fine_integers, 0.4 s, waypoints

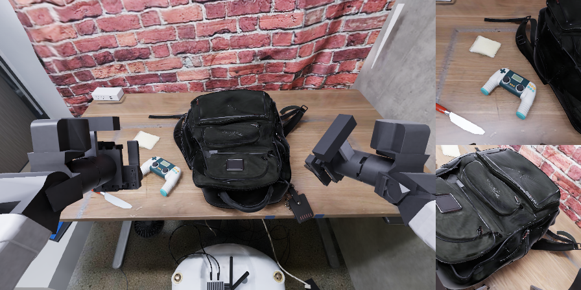R 379 -229 216, 78 42 -47, 62 -65 45, 51. L 338 247 225, 76 -1 -65, -1 -100 1, 74. Camera 51 24 632, 69 -1 -73, -3 -100 -2
37872,-22896,21627,23366,13049,16066,5117,33795,24721,22467,28423,-147,13109,7353

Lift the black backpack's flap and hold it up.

39192,-21853,19345,19902,18151,16018,5131,33794,24721,22464,28424,-147,13108,7353
